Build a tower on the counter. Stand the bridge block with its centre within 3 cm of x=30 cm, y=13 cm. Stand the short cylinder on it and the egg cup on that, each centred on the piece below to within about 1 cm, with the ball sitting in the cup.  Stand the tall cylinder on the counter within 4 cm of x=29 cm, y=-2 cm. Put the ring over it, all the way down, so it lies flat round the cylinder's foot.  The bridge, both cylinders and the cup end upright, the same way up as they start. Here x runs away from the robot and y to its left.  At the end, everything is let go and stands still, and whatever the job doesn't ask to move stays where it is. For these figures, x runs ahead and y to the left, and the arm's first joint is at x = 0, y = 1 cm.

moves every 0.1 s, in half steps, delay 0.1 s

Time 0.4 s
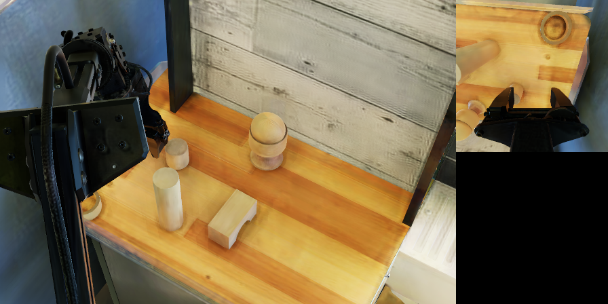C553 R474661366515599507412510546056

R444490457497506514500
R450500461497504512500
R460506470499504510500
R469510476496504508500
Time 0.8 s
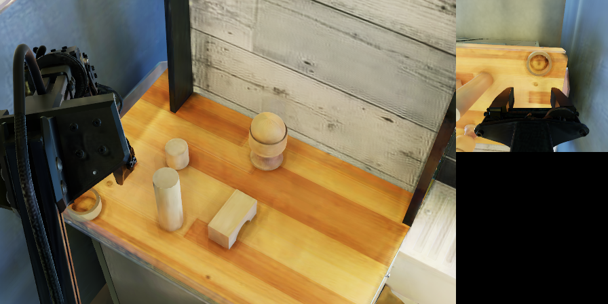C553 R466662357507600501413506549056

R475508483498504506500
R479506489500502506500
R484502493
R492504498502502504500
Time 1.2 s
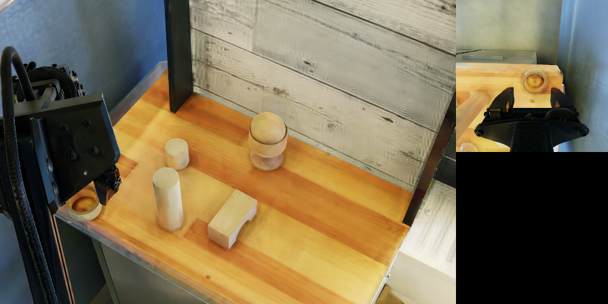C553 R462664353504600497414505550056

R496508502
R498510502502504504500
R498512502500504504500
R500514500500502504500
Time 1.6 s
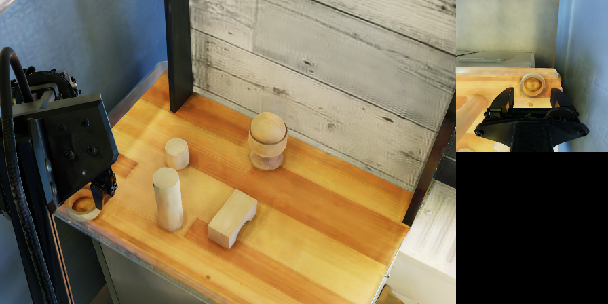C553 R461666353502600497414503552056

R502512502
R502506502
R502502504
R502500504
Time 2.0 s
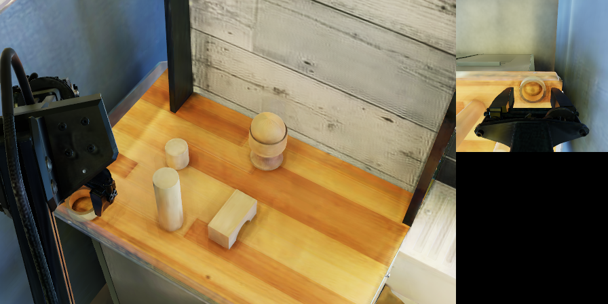C553 R461667352501600497415502552056

R500500506
R500500506
R502500504
R500498506
R500498506
R502498506
R502498506
R502498506
R500498506
R500498506
R498506506
R496512506
R496516506504498502500
R496516508
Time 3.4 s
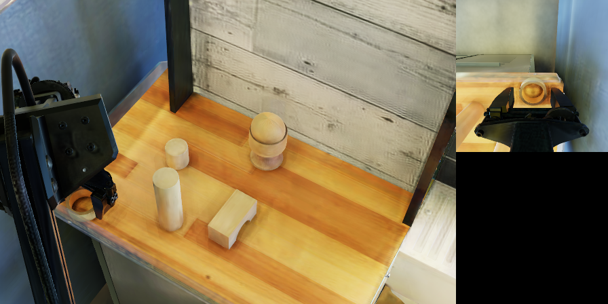C553 R461670353501600497415502552056

R496514506
R494514506504500502500
R494510508506498502500
R496504508
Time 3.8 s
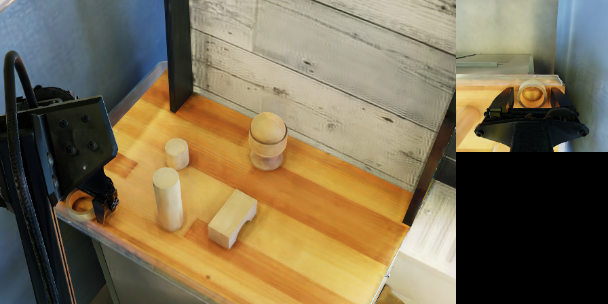C553 R461672353500600499415501552056

R498504504
R496504504
R496502504
R498504502
R498504502
R498502504
R496502504
R496502504
R498504502
R498504502
R496502504
R496502504
R498504504
R498504504502500502460
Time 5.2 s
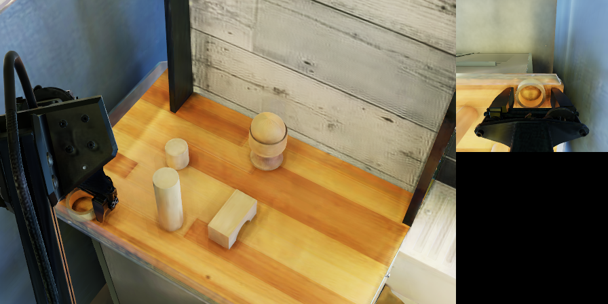C553 R461672353500600499415501552056

R496502504502500502460
R498502504502498500460
R498504502502498500461
R498504502502498502461
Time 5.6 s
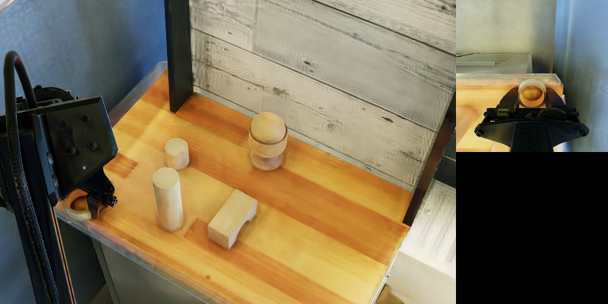C553 R461672353500600499415500552040

R496502504502498502461
R509464516502500498490
R519424527504500496490
R519394521
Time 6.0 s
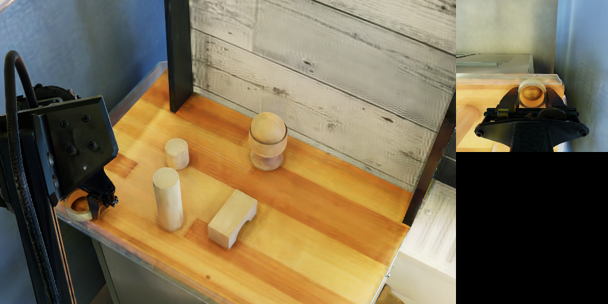C553 R462668352501600495415504552040

R511376517510500499490
R532384504508500502490
R560398491504500502490
R578430490506504502490
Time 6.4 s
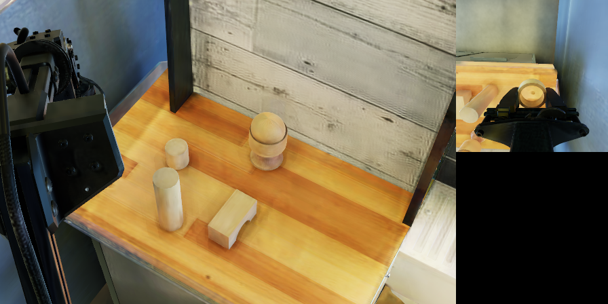C553 R465647352501600497413502549040

R586458496508508502490
R588474493506508502490
R560482497506506502490
R560488495506506502490
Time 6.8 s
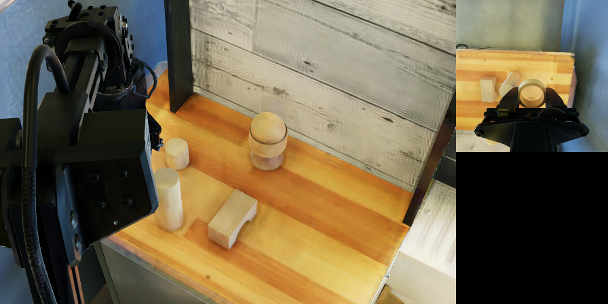C553 R479642350500600498414501551040

R570492492
R584492490504506500490
R562492495504508500490
R560500493504506500490
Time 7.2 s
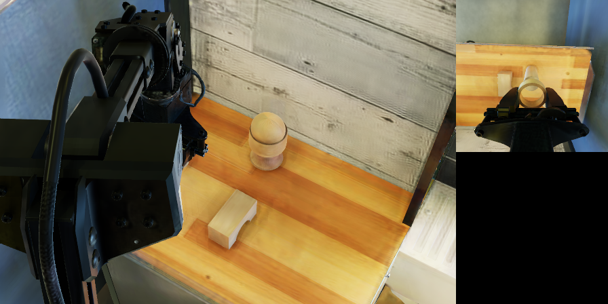C553 R490642348500600498414501551040

R567506489
R581510486500506500490
R587512487502508500490
R585518486502506500490
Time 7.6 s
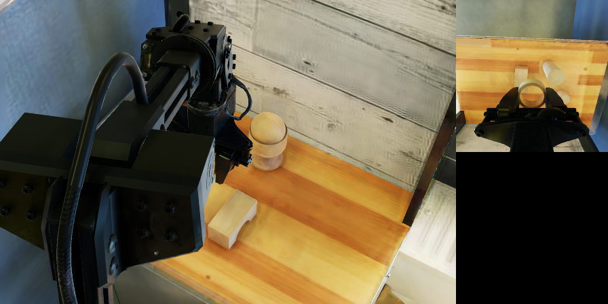C553 R501643346500600498413501549040

R583522486502506500490
R558516489502506500490
R552528489502504500490
R556540491504496500490
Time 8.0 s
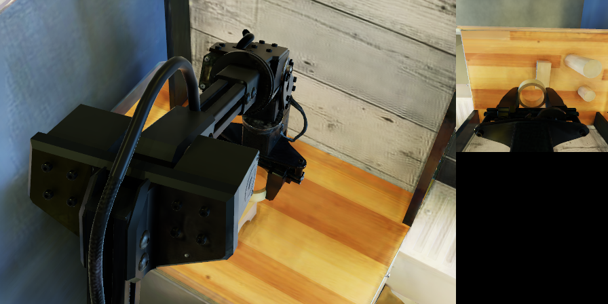C553 R512647344500600499413500549040

R561548487502496500490
R553556487
R539560488
R528552491
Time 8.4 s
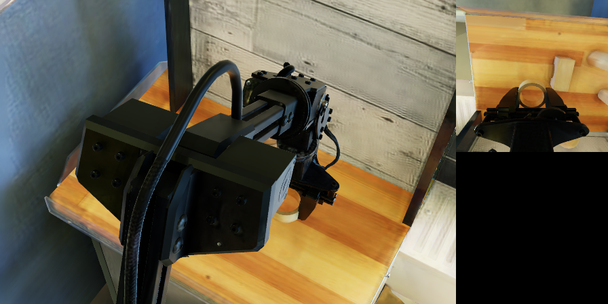C553 R521658342500600500411500546040

R520544497500506500490
R516538501502508498490
R514532503502508498490
R512524503502508498490
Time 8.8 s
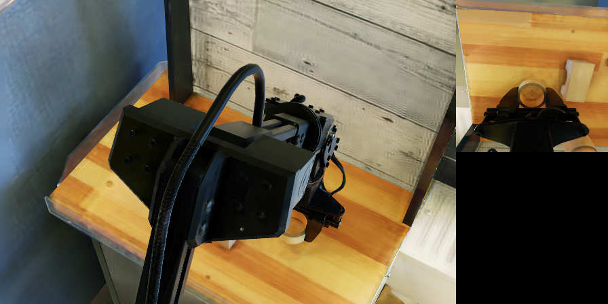C553 R522666341499600498412500547040

R512520503504508498490
R514516505504506498490
R512514505504506498490
R512514503504506498490
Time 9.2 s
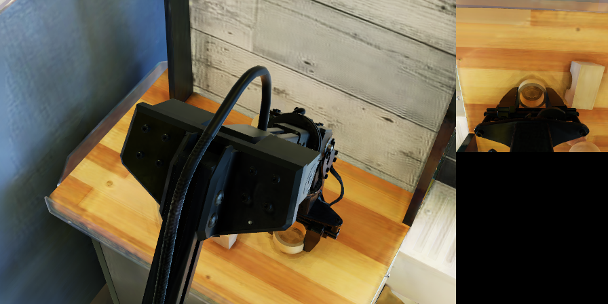C553 R522670341499600498413500549040

R512512505504506498490
R512510505504506500490
R510506503502506500490
R510504503
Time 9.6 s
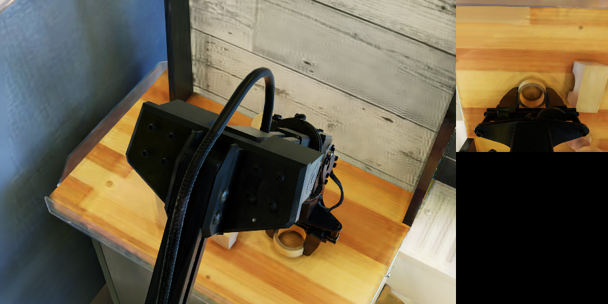C553 R523672341499600499414500551040

R510506501
R510506501
R510506501
R510506499
R510504499
R510506501
R508506502
R510506499
R510504499
R510506501
R508506502
R508506500
R508506500
R508506502
R510506501
R510506499
R508506500
R508504502
R510506501
R510506499502504498517
R510504499502504498517
R508506502502504500514
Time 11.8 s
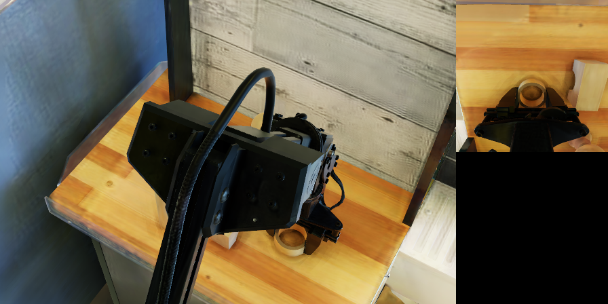C553 R523672342499600500414500551053

R510504501
R510504499
R508504500
R508504500
R506468494498500498500
R499428490496496498500
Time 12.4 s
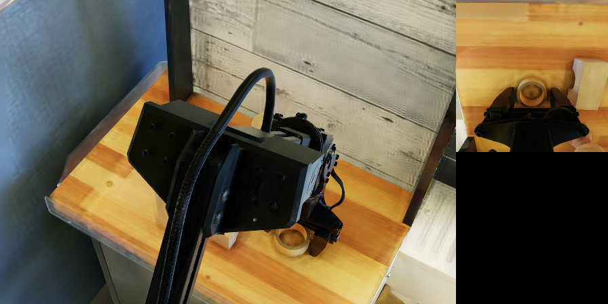C553 R523671341499600498414500551055

R488398503
R481384519508498494500
R451400519506496494500
R423416516504496496500
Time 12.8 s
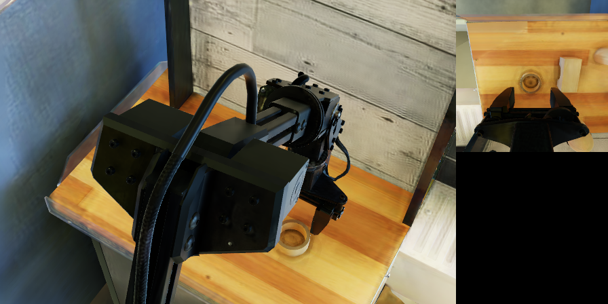C553 R520653341499600498416500554055

R411444521506494496500
R415466522508494496500
R421478522508494496500
R427486520506494496500
